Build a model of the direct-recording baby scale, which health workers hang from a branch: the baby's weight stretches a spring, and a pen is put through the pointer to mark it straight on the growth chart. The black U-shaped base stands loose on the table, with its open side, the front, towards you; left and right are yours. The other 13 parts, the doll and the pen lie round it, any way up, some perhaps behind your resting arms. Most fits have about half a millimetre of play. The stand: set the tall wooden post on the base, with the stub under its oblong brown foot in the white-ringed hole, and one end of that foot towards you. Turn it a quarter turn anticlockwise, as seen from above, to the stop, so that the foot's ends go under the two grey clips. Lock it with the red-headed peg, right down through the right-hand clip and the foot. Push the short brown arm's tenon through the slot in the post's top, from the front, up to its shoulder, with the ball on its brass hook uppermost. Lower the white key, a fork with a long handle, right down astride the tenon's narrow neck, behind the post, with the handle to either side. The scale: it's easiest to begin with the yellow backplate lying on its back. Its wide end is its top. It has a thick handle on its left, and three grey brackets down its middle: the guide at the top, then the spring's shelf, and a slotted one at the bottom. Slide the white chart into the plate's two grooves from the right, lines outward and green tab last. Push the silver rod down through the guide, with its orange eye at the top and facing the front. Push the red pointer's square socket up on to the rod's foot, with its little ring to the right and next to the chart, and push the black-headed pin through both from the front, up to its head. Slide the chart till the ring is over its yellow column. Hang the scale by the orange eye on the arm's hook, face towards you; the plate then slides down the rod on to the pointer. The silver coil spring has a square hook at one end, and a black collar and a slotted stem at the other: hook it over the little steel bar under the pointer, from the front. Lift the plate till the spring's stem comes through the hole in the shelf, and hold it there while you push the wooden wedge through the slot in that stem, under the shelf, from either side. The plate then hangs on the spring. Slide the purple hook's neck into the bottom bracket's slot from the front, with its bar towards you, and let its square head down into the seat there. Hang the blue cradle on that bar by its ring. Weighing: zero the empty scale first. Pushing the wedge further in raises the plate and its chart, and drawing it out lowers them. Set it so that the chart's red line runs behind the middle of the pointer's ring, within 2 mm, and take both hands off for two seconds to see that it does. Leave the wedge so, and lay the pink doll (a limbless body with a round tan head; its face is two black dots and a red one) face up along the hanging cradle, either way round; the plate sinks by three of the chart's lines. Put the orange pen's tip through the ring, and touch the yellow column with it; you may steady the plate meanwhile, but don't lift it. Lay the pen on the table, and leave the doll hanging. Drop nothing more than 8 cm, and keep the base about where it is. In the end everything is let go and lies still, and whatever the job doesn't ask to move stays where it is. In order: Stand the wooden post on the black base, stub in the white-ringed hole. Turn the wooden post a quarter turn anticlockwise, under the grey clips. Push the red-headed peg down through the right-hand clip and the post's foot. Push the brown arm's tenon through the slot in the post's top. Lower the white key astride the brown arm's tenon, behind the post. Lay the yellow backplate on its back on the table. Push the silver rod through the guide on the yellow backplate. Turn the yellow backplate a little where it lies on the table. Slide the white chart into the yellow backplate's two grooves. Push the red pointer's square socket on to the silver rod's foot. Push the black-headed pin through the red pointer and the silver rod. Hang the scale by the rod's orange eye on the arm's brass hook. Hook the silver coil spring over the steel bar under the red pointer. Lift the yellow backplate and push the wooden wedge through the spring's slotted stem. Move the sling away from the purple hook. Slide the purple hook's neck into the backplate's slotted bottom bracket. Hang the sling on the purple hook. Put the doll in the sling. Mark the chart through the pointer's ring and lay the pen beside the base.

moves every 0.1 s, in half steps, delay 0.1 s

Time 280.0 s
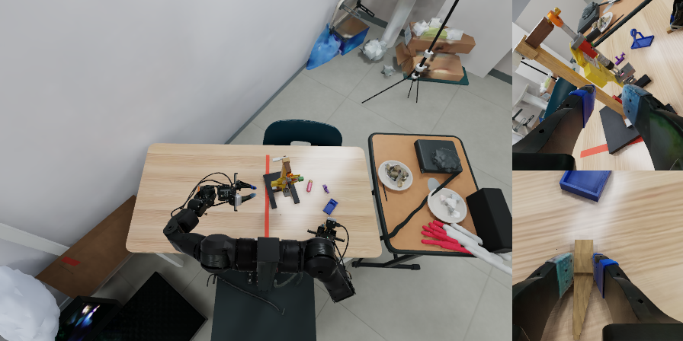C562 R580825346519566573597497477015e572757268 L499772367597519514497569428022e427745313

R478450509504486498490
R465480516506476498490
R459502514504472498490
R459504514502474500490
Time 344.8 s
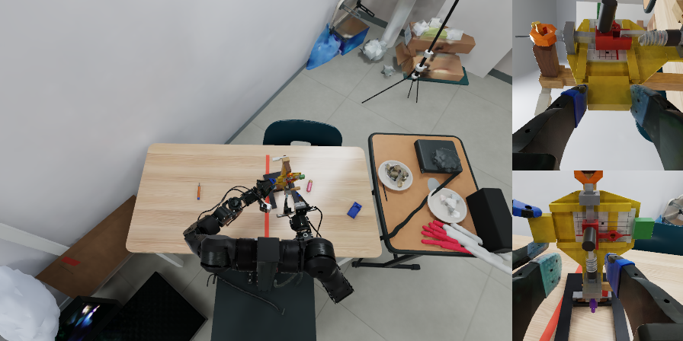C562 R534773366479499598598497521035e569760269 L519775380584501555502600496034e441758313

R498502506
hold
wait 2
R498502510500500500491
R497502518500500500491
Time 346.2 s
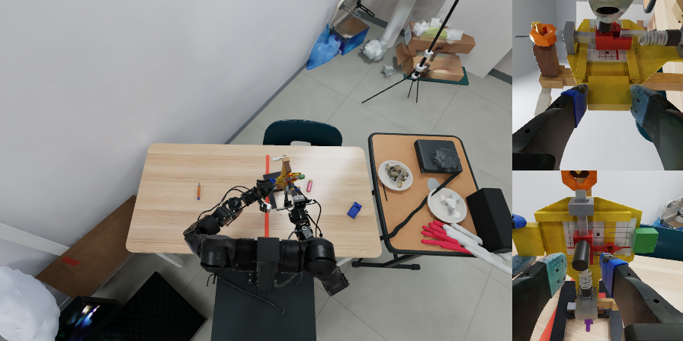C562 R534773373480499598598496520027e567763275 L519775380584501555502600496034e441758313

R498502500500498500473
R498500500500500500487
R500502500500500502489
R498500500500500502489
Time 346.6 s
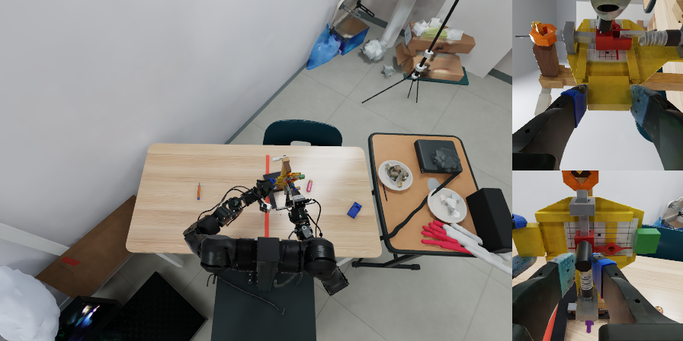C562 R534773373479499598598496521012e567763275 L519775380584501555502600496034e441758313

R500502500500500500489
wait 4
R500498500492500498490
R500498500486500497490
R500498498482500497490
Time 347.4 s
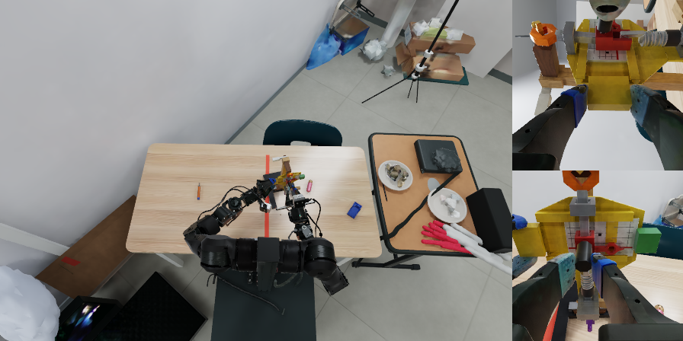C562 R534773374479503598598496521012e568763275 L519775380584501555502600496034e441758313

R500496498482500497490
R500496500482500497490
R500496500482498497490
R500498502488498499490
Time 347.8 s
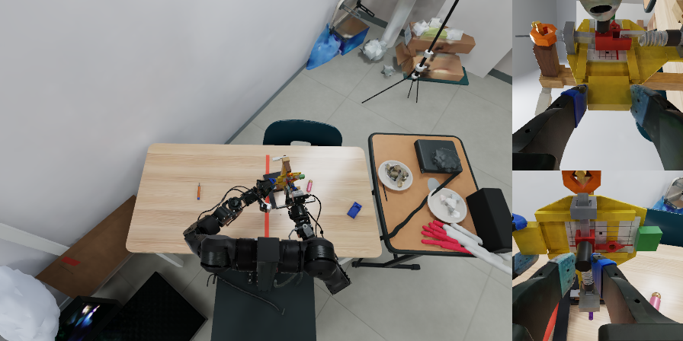C562 R533772374479517596598497522012e569762276 L519775381583501555502600496034e441758313

R498500504
R498500506497500514490
R500500508493500526490
R500502508491500532490
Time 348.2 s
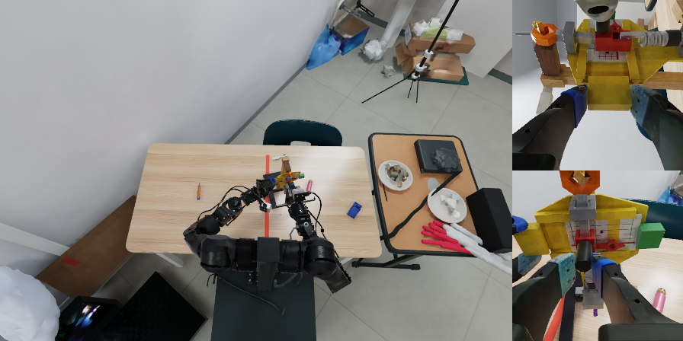C562 R533771375476517596597510523012e569763277 L519774381583500556503600496034e441758313

R502504508491500532490 L502502496
R502504508491502532490 L504502494
R504506508491502530490 L504502492
R506506504495502518490 L506502492
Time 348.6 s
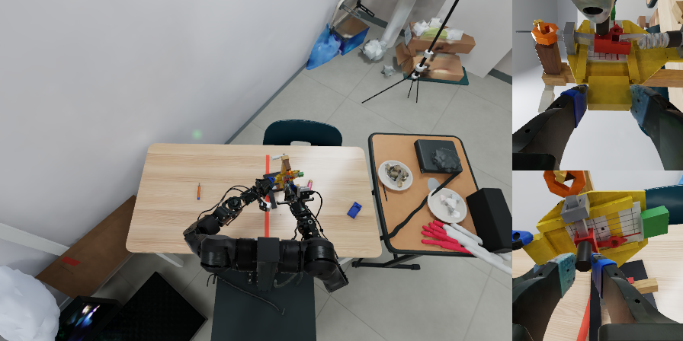C562 R532771376472516595593530522012e567763277 L518774382582500557503600496034e441758313

R508506502496502504490 L506502492
R506506502 L506502492
R506506502 L506502492
R506506502 L506502492
R506504502 L506504492
R506506502 L506504492
R506504502 L504502492
R508504498 L504502492
R508502494 L506502492
R508502496498502500517 L506502494
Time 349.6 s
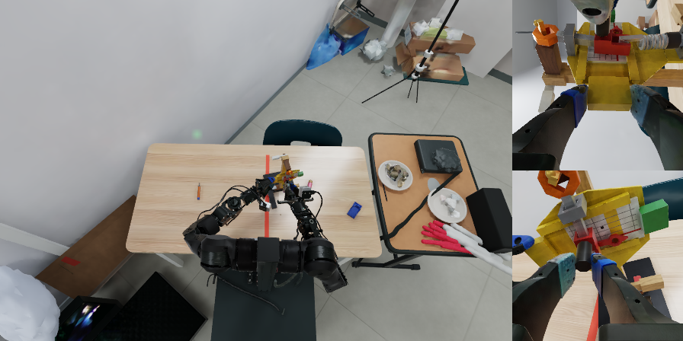C562 R532772375472516595592533522014e567763276 L519774381583500556502600496034e441758313

R506500500500502500517 L504502496
R504498500500502500512
L493498512500494498490
R502498500 L493498512500494498490
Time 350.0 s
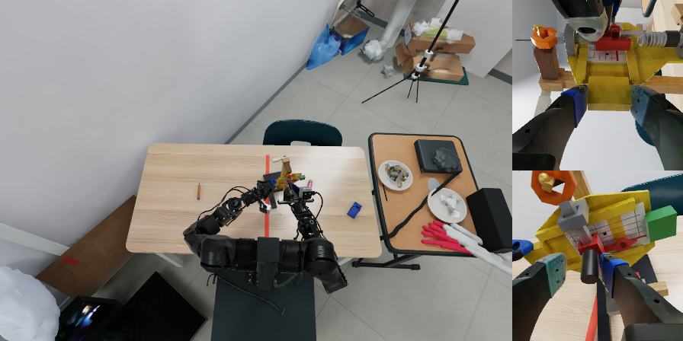C562 R533772375472517595592533521028e567763276 L520775379585501553501600496034e441758313

R504498502 L494498508
R504498502 L496498506
R505498486 L498500504
R507498470
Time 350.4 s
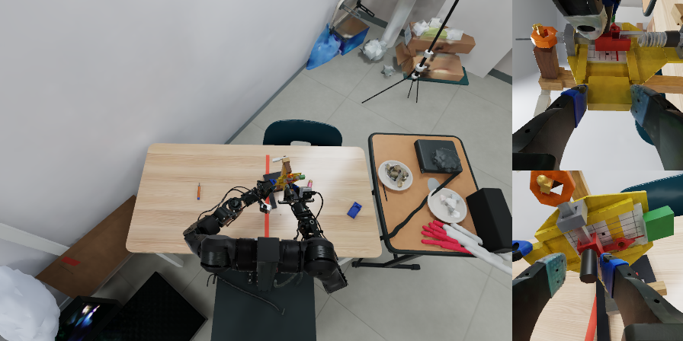C562 R533772374473517595592533521028e567763275 L520775379584501554502600496034e441758313

R506500466 L498500502
R507498472
R505498478
R503498482
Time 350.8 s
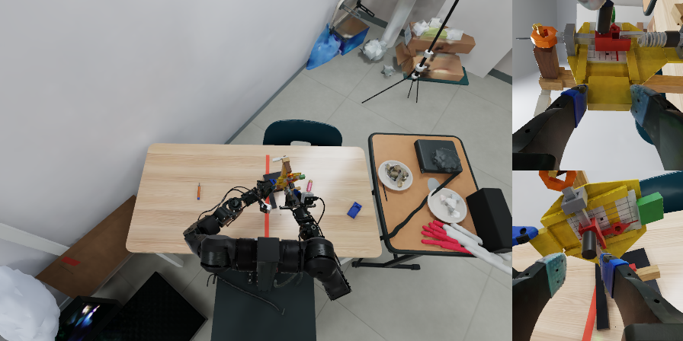C562 R535772368473517595592533520028e568760270 L520775380584501554502600496034e441758313

R503498484
R503498486
R503498486
R503498484
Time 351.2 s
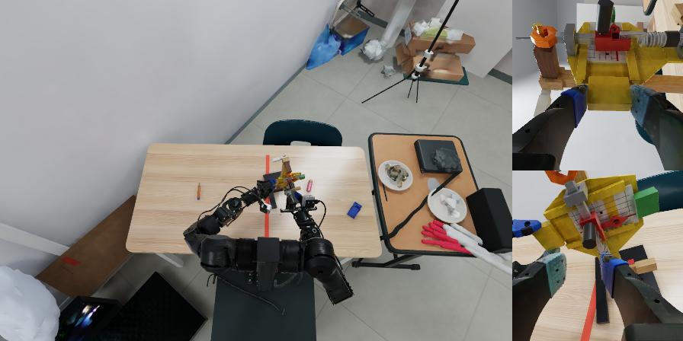C562 R535772365473517595592533520028e569759267 L520775380584500554502600496034e441758313

R502500490
hold
hold
hold
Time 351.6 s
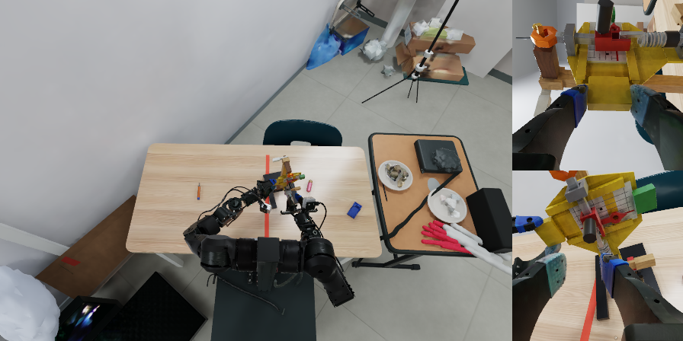C562 R535772364473517595592533520028e570758265 L520775380584500554502600496034e441758313

hold
R530510499498508498530 L500500502500500500524
R558524497496516494530 L500500500500500500524
R566530497494518490517 L498500500500500500520
R564532497494518490500 L475498483
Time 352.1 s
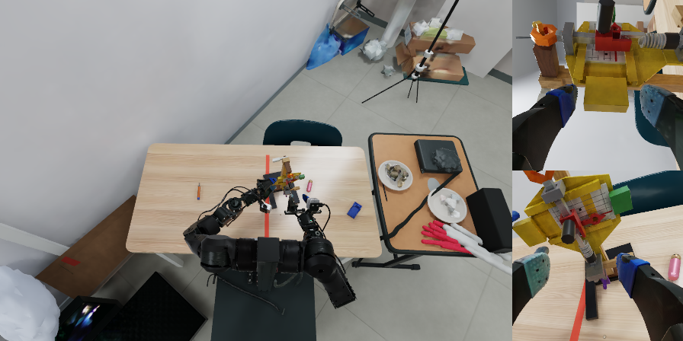C562 R543775364481519596594530513057e570757264 L520775380584500554502600496056e439758312

R566530499494520492500 L451496468
R568532497492520492500 L436498461
R542520498496512494500 L465494474
R544520498496514494500 L493496488
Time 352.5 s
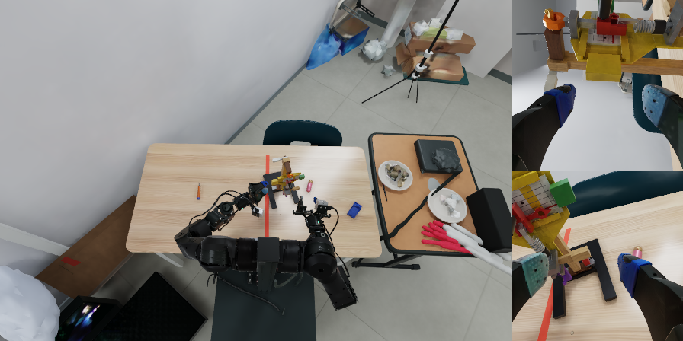C562 R555780364493523597597526501057e571756263 L509775375583502556501600496057e434755308

R560526497496518492500 L506494496
R568530497494520492500 L502498496
R568532495492520492500 L502498496
R570532497494520492500 L502498498
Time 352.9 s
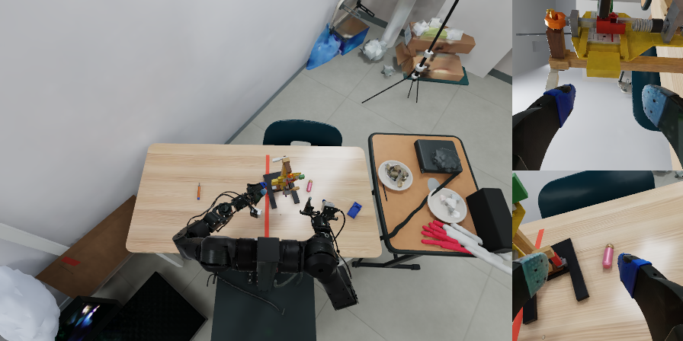C562 R568785363508527596597520486057e571756263 L509774374583501555502600496057e433754307

R568530497494520492500
R568528497494520492500
R568528499496520492500
R568528499496520492500
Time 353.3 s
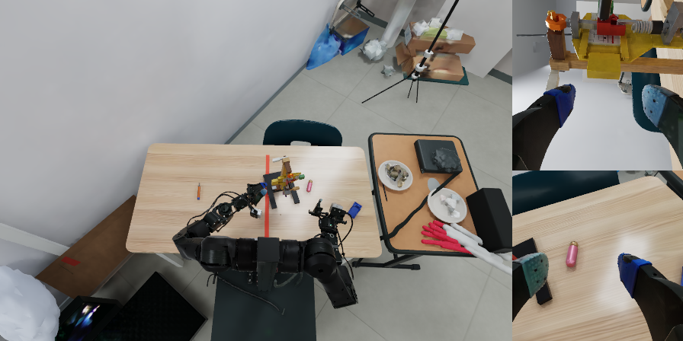C562 R582791362522530593595514473057e571757264 L510774374584501555502600496057e433755307

R566528497494522492500
R570530497494522492500
R566528499494520492500
R566528497494520492500
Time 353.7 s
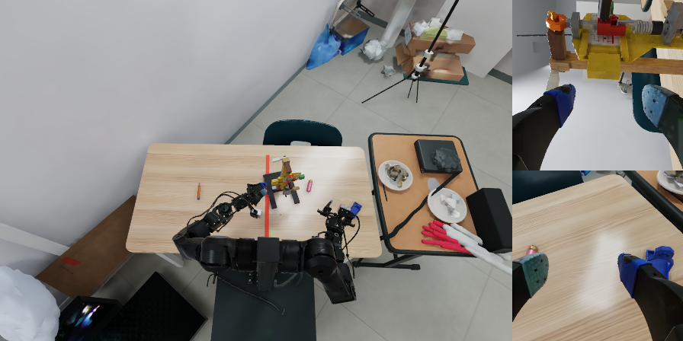C562 R593796362535532588592508461057e571758267 L510774374584501555502600496057e433755307

R568528497496520492500
R568530497494520492500
R560526497494518492500
R550520498496516494500e491514524
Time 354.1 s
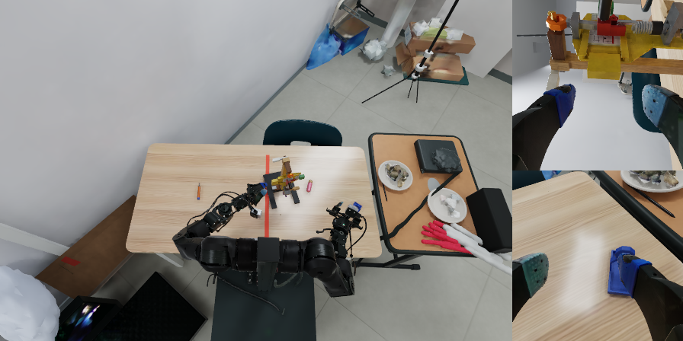C562 R606801362548533582586502449057e570760272 L510774374584501555502600496057e433755307

R542518498496514496500e491512522
R532516499498510496500
R526514499498508496500
R520512497498506498500
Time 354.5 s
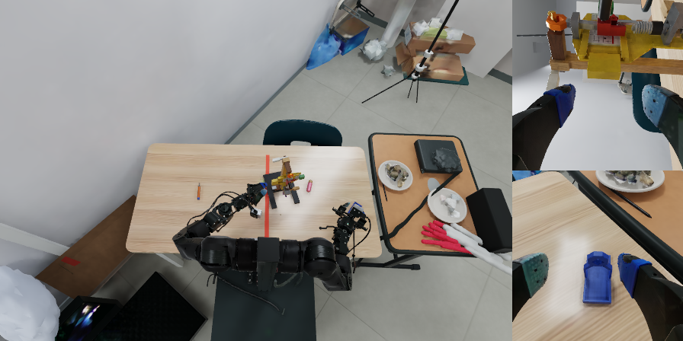C562 R613804361555533577582498442057e570762276 L510774374584501555502600496057e433755307

R512506499
R506508504
R504510508
R504514508
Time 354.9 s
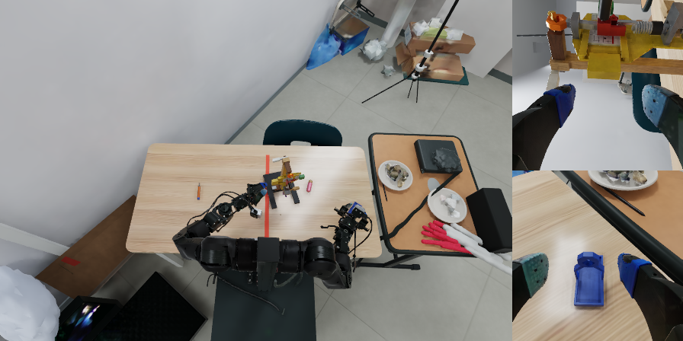C562 R616805362557532576580497441057e570762278 L510774374584501555502600496057e433755307

R502516506
R498514506
R496510504
R494506504
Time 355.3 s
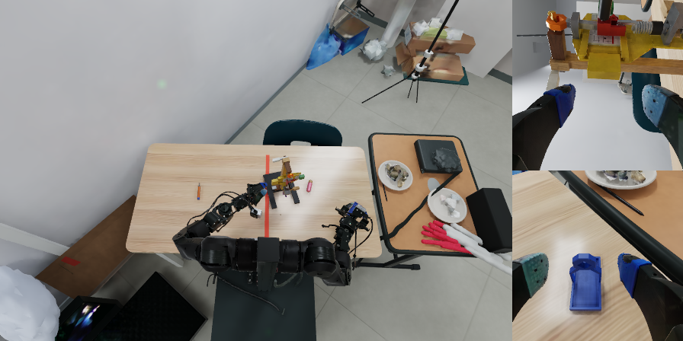C562 R617807362557532575580497440057e570763280 L510774374584501555502600496057e433755307

R494504502
R494502502
R494502502
R494504502
R496502502
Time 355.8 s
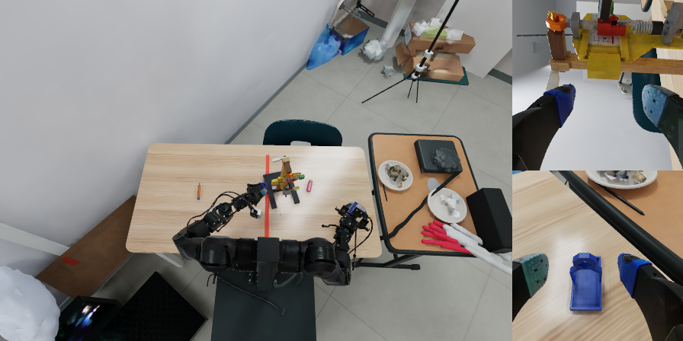C562 R617807362557533576580497441057e570763280 L510774374584501555502600496057e433755307

hold
hold
hold
R504514506500500500483
R507526512500502500483
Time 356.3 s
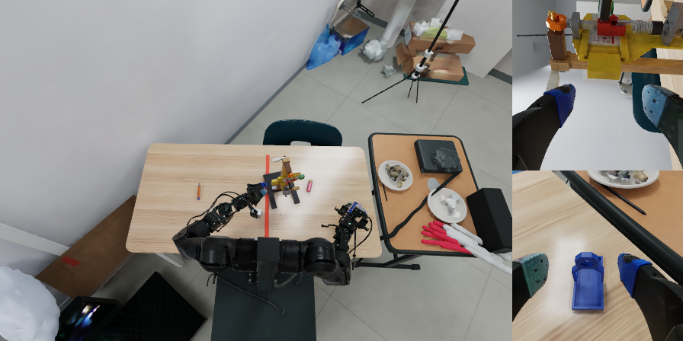C562 R617809363557532576580497441046e569763282 L510774374584501555502600496057e433755307

R504522506498502502490
R504520506
R506520506
R506520506
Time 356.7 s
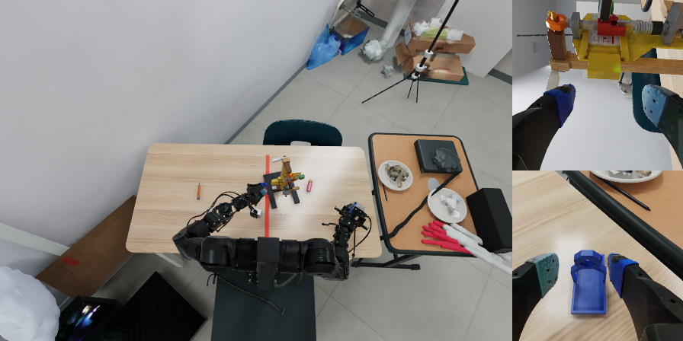C562 R618812365557533575580498440040e569764286 L510774374584501555502600496057e433755307

R502514504
R504512504
R504512504
R504514504
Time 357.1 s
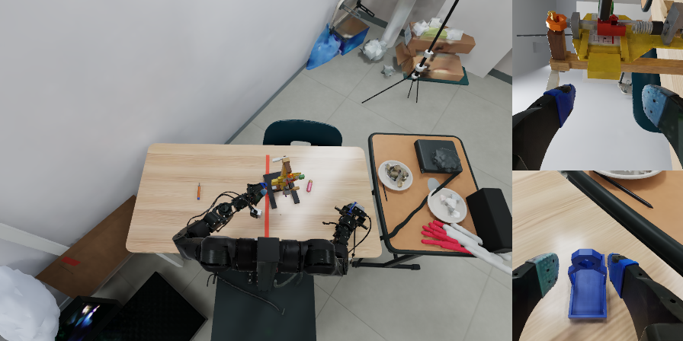C562 R619815366557533575580498440040e569764290 L510774374584501555502600496057e433755307

R504516504
R504514504
R502510502498500500460
R500504500498500500460
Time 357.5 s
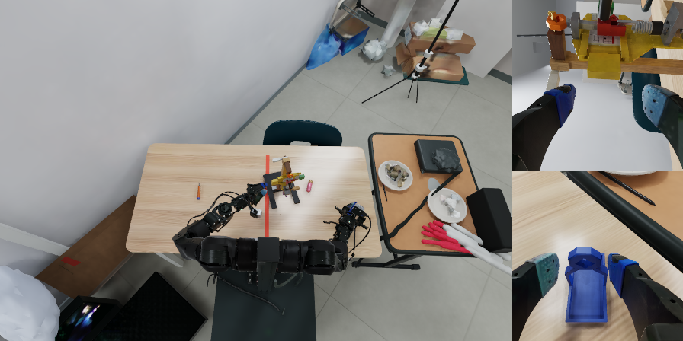C562 R619817367557533575580497440026e569764294 L510774374584501555502600496057e433755307

R500502500500500500475
R500502498500500500475
R500502498500500500475
hold
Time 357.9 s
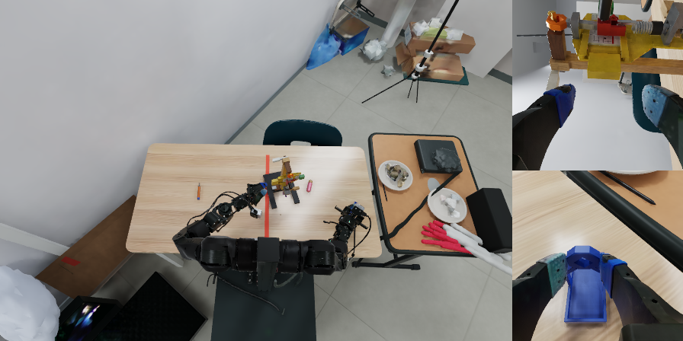C562 R619817367557533575580497440026e569764291 L510774374584501555502600496057e433755307

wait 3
R484466499500496500490
R470430499498492500490
R448436504502484500490
R438462505506480498490
R428490501502478500490
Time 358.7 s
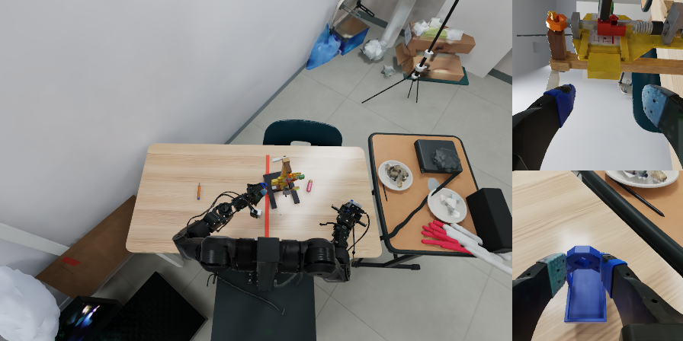C562 R608808367548534581587497451026e569763281 L510774374584501555502600496057e433755307

R424500497498476502490
R424494499500476500490
R424494499500478500490
R424496499498478500490
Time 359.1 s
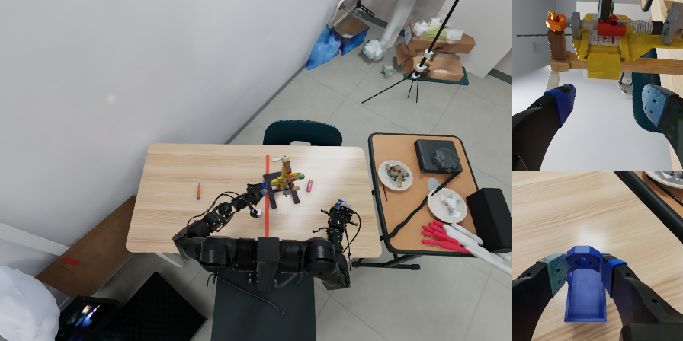C562 R595808366535535587593496463026e569762276 L510774374584501555502600496057e433755307

R424494499500478500490
R426494499500478500490
R426496497498478502490
R424494499500476502490
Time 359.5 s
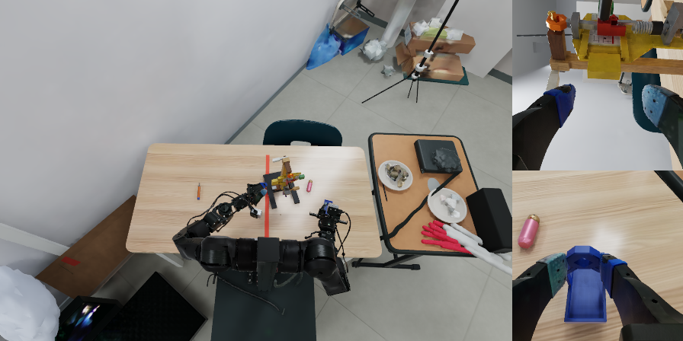C562 R580807366521536591598496479026e568762273 L510774374584501555502600496057e433755307

R424494499500476500490
R424496497498478500490
R424496497498478500490
R424496497500478502490
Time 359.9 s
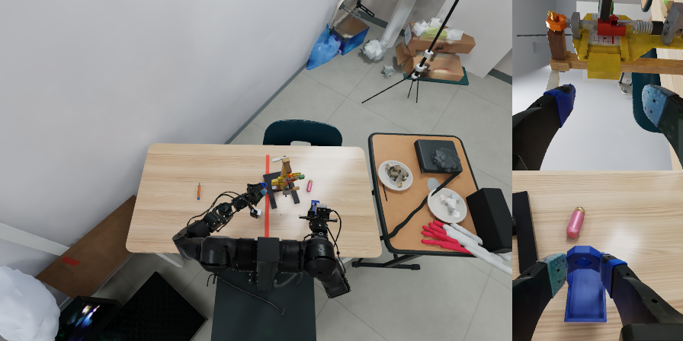C562 R564807366506537593600496495026e568762272 L510774374584501555502600496057e433755307

R426494497500478502490
R424494497498478500490
R424494499500478500490
R426494499500478502490
